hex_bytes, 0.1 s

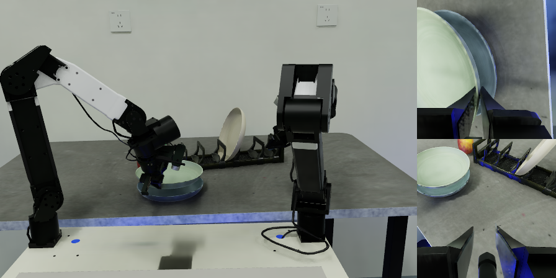R 167 310 1045, -58 62 53, 68 1 73, 25. L -145 410 1027, 11 85 52, -20 53 -82, 5. Camera 467, -1 27 96, 100 3 0

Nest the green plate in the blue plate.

800800800800800800B3C80A8128177FA80E7F9FFF
